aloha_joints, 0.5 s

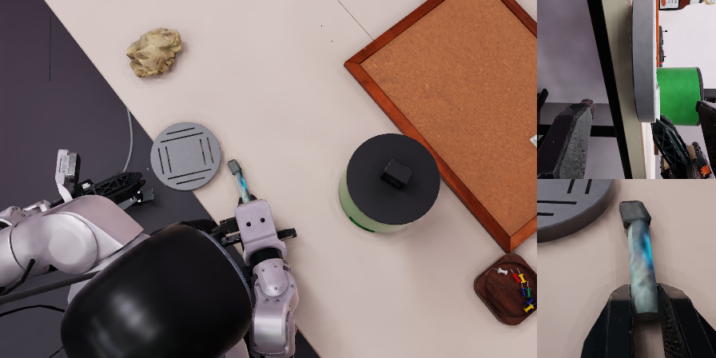R joints -10 -11 48 -28 -5 46 22, 173 103 13, 31 82 -48, 94 -35 -1, 13. L joints 53 27 4 9 -96 20 -67, 55 238 9, 98 -17 -13, 11 -9 99, 52. Camera 97 -49 931, 13 17 -98, 79 -61 0
[0.928, 0.470, 0.071, 0.153, -1.676, 0.347, -1.162, 0.63, -0.177, -0.191, 0.846, -0.483, -0.080, 0.799, 0.388, 0.16]

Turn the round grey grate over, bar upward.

[0.928, 0.470, 0.071, 0.153, -1.676, 0.347, -1.162, 0.61, -0.222, -0.429, 0.411, -0.731, 0.180, 0.805, 0.763, 0.00]
